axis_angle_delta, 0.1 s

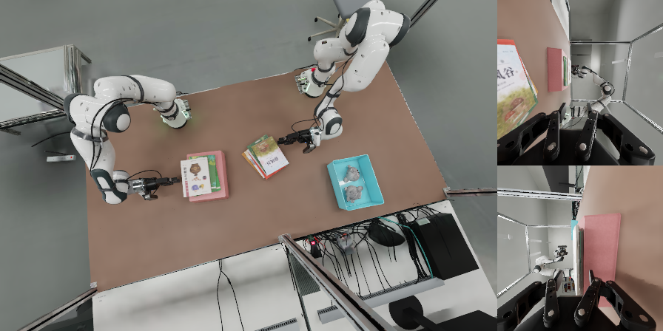R 470 -558 130, 4 99 -16, -1 -16 -99, 58. L 410 96 237, -4 -100 0, 0 0 100, 46. Camera 696 -162 1167, -20 5 -98, 24 97 0

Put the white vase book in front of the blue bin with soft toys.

right position: 0.0 0.6 0.0; rotation: -0.94 0.35 -0.04 0.4; gripper: 5.9
left position: 0.0 0.0 0.0; gripper: 4.5
